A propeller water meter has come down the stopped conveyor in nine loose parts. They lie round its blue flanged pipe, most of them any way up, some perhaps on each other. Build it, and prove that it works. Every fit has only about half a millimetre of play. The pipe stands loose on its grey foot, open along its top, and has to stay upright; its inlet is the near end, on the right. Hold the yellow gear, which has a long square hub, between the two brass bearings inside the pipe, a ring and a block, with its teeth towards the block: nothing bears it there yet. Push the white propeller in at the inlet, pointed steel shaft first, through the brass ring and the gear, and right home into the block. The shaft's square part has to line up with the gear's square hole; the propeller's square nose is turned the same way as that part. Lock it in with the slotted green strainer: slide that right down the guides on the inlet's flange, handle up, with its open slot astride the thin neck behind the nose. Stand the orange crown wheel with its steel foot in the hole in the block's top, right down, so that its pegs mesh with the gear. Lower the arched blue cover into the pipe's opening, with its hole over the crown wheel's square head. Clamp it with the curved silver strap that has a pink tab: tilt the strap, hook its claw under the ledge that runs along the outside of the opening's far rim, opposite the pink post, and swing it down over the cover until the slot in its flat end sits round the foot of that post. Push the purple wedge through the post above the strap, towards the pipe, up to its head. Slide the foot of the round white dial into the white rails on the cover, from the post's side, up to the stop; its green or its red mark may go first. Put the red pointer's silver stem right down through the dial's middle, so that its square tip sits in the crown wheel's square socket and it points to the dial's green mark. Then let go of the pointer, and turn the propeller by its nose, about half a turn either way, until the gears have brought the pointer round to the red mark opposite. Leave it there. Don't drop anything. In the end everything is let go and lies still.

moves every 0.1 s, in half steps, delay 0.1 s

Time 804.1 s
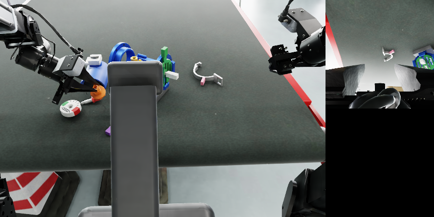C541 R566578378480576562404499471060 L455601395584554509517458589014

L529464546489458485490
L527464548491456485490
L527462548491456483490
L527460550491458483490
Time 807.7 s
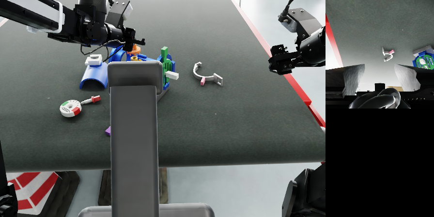C541 R566578378480576562404499471060 L474584428542548577412500548014

L500506500
L498512500
L498520500
L496524498
L496520496
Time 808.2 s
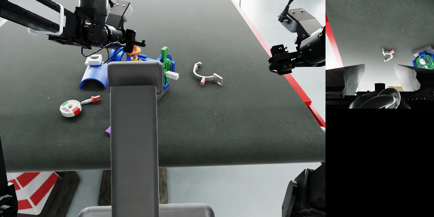C541 R566578378480576562404499471060 L474586428542548577412500548014

L496516496
L498516496
L496518496
L498518498
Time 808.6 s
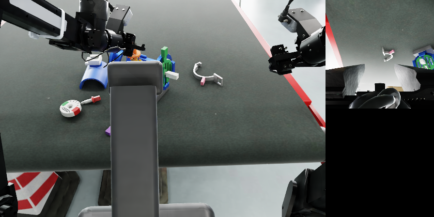C541 R566578378480576562404499471060 L474588428542546578412499548014

L500520500
L500522500
L500522502
L500512500
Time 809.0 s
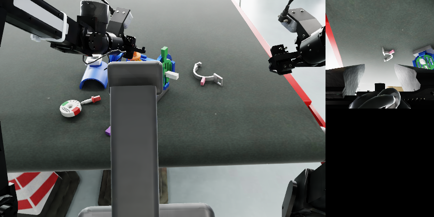C541 R566578378480576562404499471060 L474591428542547577412500548014

L500506500
L500506500
L500504500
L500506500
L500506498
L500504498
L500504500
L500504500
L500504500
L500504498
